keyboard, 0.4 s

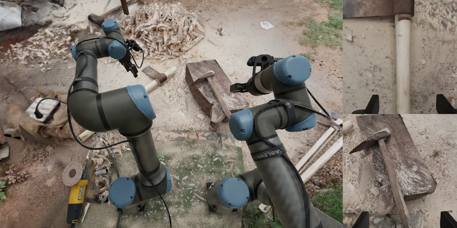R 299 606 457, 0 88 47, 100 0 0, 88. L -248 801 741, 15 99 -3, 68 -13 -72, 75. Camera 1035, -1 87 50, 100 2 0

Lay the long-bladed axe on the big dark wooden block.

L> d1 f50 s7
